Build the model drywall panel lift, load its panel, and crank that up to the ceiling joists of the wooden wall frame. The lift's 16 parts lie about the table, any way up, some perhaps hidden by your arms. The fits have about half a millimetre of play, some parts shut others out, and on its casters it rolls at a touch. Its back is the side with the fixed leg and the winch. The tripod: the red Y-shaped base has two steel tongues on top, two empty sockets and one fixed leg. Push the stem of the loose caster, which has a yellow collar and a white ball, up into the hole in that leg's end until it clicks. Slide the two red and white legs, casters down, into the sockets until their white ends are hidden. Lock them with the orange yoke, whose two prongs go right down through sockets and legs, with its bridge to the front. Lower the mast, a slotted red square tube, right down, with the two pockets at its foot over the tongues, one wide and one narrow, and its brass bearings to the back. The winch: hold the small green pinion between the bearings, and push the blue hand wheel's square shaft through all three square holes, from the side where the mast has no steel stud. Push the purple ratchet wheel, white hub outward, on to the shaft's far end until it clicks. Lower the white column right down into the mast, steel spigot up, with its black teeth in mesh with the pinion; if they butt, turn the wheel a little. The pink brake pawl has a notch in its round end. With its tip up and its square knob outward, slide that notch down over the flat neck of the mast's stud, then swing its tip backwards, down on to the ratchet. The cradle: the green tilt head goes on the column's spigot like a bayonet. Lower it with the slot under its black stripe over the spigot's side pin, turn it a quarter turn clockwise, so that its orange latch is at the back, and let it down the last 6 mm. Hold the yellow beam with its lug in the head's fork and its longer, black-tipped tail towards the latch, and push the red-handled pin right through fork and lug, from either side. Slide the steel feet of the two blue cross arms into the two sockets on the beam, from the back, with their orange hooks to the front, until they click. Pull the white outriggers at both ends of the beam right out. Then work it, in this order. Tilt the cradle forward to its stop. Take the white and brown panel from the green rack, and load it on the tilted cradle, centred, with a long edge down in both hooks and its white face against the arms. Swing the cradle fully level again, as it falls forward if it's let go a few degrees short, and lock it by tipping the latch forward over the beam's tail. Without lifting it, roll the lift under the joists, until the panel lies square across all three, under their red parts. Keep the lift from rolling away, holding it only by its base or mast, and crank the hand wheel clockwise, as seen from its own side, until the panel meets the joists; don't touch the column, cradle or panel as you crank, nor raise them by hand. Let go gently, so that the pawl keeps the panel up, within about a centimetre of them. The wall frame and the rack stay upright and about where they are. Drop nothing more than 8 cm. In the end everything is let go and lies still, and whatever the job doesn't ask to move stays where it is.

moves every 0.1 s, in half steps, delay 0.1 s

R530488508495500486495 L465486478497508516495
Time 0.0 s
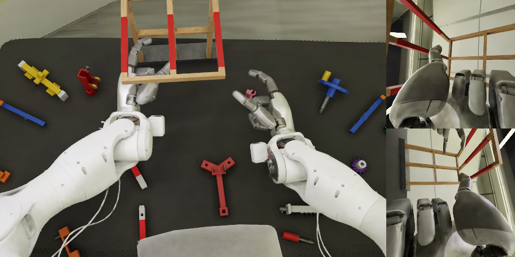C571 R527715351415492552461444427095e603679252 L480699364578484560450543576095e409673261

R559478516492500471495 L430472458492518532495
R573472518492500467481 L410468456492518536481
R573472518490500469483 L415468455492518536483
R571472518490500469477 L419468453492518536477
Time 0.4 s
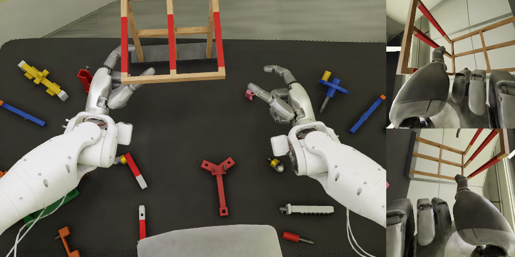C571 R539711354415513551450448431076e609669251 L467694355587505550452536580076e395660253

R571470518492498467483 L417466453492518536483
R571470518492498467481 L417466453492518536481
R569472518490500469487 L417466453492518536487
R569472518490500469500 L419468453492518536500
